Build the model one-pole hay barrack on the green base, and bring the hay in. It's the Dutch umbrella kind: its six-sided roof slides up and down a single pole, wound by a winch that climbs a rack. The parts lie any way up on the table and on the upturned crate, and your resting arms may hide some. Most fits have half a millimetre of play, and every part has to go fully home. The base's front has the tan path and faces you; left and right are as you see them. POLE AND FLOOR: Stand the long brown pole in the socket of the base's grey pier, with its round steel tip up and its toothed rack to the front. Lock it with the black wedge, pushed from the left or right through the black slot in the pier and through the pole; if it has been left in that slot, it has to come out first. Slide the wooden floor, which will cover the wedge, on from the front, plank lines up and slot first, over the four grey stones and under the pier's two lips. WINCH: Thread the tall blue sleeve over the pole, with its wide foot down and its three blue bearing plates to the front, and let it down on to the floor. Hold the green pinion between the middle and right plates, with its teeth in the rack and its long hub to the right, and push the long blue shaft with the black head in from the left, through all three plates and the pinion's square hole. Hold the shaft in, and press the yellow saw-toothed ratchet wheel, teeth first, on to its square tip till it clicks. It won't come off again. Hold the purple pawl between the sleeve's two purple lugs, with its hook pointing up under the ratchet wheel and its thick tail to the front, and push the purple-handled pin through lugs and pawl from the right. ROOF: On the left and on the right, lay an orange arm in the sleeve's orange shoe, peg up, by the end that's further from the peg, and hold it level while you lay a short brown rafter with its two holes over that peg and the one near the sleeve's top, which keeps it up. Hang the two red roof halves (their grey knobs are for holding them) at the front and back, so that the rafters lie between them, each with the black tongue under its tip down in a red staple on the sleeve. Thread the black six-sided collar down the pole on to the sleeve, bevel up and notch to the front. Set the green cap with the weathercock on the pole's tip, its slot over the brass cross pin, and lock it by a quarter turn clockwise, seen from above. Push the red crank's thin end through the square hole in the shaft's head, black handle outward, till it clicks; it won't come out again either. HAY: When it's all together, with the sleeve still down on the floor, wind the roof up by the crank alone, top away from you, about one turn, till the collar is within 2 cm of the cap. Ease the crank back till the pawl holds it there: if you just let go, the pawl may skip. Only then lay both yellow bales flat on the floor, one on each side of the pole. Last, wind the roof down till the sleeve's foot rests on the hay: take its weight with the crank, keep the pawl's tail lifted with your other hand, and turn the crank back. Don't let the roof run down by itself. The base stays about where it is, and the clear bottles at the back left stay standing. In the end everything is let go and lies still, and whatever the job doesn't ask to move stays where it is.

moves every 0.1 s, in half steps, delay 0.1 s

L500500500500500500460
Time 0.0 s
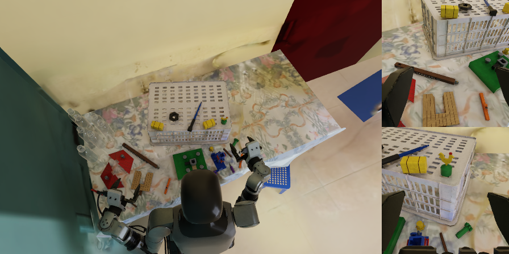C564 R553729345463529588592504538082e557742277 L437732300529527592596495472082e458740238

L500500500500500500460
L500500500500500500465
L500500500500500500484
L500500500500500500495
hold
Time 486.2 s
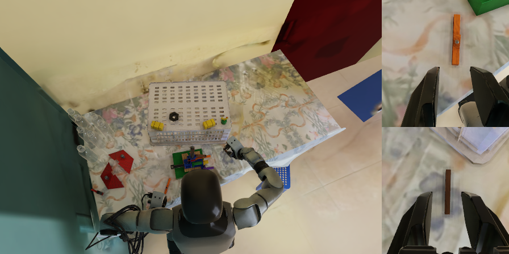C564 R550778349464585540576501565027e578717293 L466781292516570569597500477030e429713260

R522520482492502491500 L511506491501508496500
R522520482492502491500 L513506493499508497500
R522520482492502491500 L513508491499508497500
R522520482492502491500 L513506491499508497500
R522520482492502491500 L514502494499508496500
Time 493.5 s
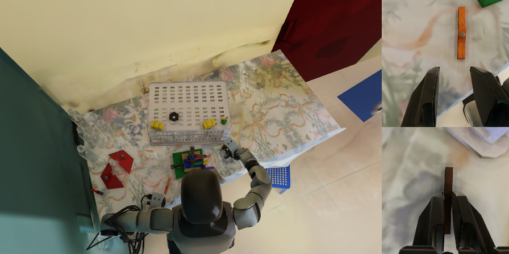C564 R549790352469587539577500563006e569723298 L464782291515570569597502476030e430714259

L518500495500506494500
L518500495500506494500
L518498497500506494500
L518498497500506494500
L524508503500510494500e503510503
L534526519500512492500e510528509
L537536524499512491500e511536512
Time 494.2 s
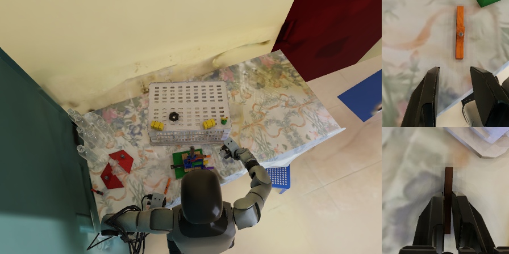C564 R549790352469587539577500563006e569723298 L466784292517570569597501475030e430716260

L526524518500510492500e508522509
L515510505499508496500
L513500500499506496500
L516498501500506494500
L516496501500506494500
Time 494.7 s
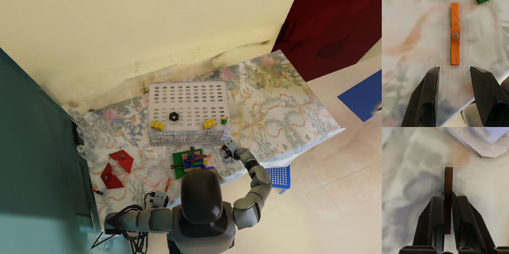C564 R549790352469587539577500563006e569723298 L467788294518571568596501474030e431719261

L518496502500506494500
L518496502500506494500
L518496502500506494500
L518496502502506494500
L516496501502506494500
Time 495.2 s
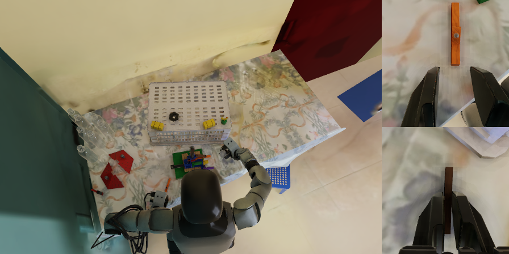C564 R549790352469587539577500563006e569723298 L467788294518571568596500474030e431719261

L518496502500506492500
L519496500500508492500
L517498499500506494500
L515498500502506494500
L515498500501506496500
L515498500500506494500
L517496499500506494500
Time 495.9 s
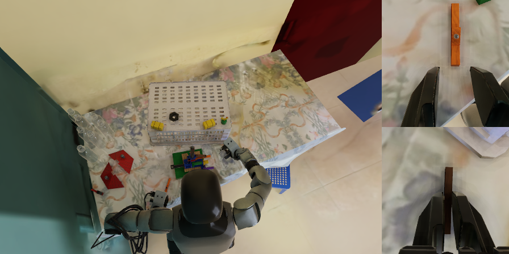C564 R549790352469587539577500563006e569723298 L467788294519570568596500473030e432720261

L519496500500506494500
L517496499500506494500
L517496499500506494500
L517496499500506494500
L517496499500506494500
L519504508500506494500e503508503
L525516522502506494500e510520509
L525522529502506494500e511526512
L517514518501506496500e508516509
L513504506499506496500
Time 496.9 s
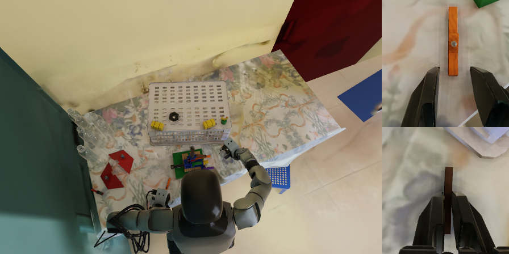C564 R549790352469587539577500563006e569723298 L468791298519570569596500474030e432722262

L516498503500506494500
L514498502501506496500
L514498502501506496500
L514498502501506496500
L516498503499506496500
L516498503500506494500
L516498501500506494500
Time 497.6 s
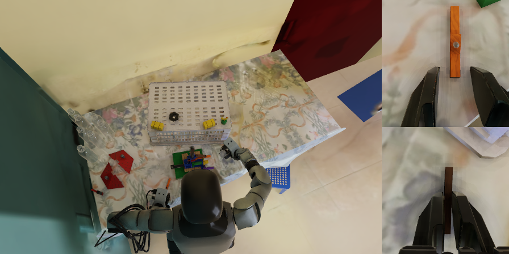C564 R550790352469587539577500563006e569723298 L469791298519570569596500474030e433722262

L515498500500506494500
L515498500501506496500
L515498500501506496500
L515498500501506496500
L517498499499508496500
L517498499500508494470
L515498500499506496470
L511498499501504496485
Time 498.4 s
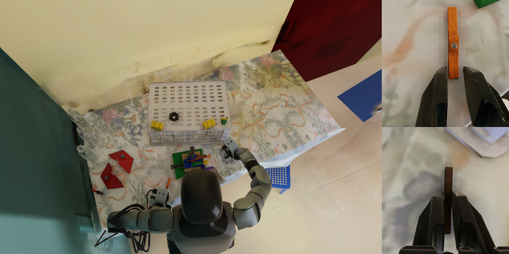C564 R550790352469587539577500563006e569723298 L469791298520570568596499473010e433722262

L510498501501504496492
L511498499501504496492
L511498499501504496492
L511498499
L511498499
L513498500
L513498500
L513498500499504496492
L511498499499506496492
L513498500499506496492
L511498499
